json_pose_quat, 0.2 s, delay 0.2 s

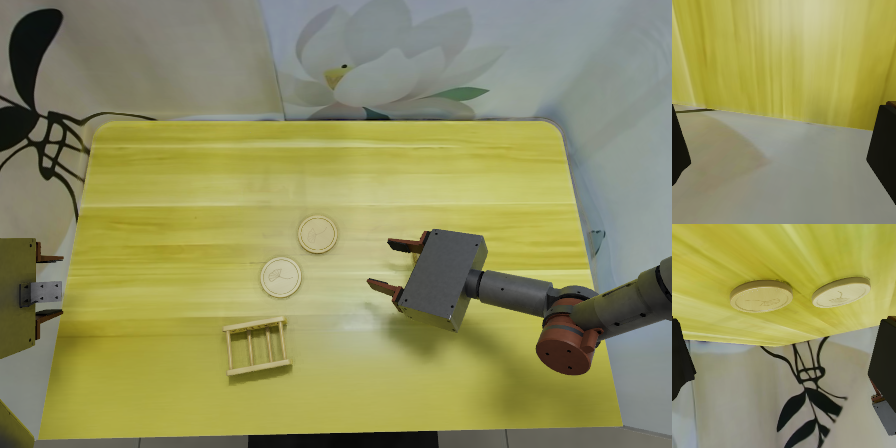R 426 -58 92, 32 76 -57, -87 48 14, 72. L 385 455 146, 29 1 -96, -96 -1 -29, 72. Camera 273 50 771, 31 -3 -95, -1 -100 3
{"right": {"position": [0.426, -0.058, 0.092], "rotation": [0.365, -0.423, 0.778, 0.288], "gripper": 0.072}, "left": {"position": [0.385, 0.455, 0.146], "rotation": [0.105, -0.703, 0.696, -0.101], "gripper": 0.072}}

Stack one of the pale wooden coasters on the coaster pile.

{"right": {"position": [0.410, 0.032, 0.083], "rotation": [0.325, -0.529, 0.707, 0.337]}, "left": {"position": [0.385, 0.456, 0.146], "rotation": [0.106, -0.703, 0.696, -0.102]}}
